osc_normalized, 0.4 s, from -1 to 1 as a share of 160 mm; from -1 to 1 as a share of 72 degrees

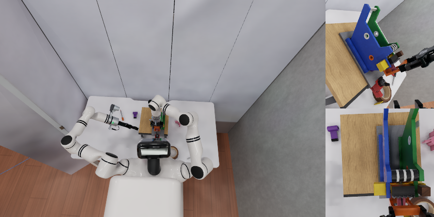R 325 17 277, 0 0 -100, -1 -100 0, 44. L 293 164 307, -2 -82 -57, -48 -50 72, 29. Camera -178 -48 1465, 48 2 -88, 6 -100 0

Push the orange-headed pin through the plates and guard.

[0.048, -0.001, -0.054, 0.000, 0.000, 0.000, 1.00, 0.000, 0.000, 0.000, 0.000, 0.000, 0.000, -0.07]
